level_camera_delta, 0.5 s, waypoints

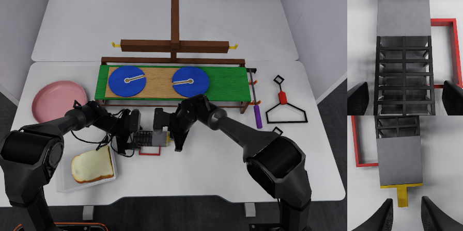R 12 790 326, -26 97 3, 6 -1 100, 28. L -116 824 323, 53 85 -1, -2 0 -100, 71. Camera 849, 2 89 45, 100 -2 0

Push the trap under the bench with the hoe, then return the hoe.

R662467522496587498514 L460444512536498534498
